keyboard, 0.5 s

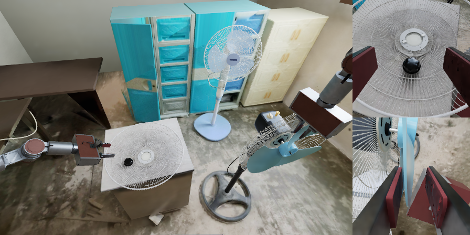R 464 488 409, 7 99 9, 36 6 -93, 21. L -336 706 483, 65 65 39, 52 0 -86, 63. Base. Camera 886, 0 70 71, 100 0 0

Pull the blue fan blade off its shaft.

R> f3 x21
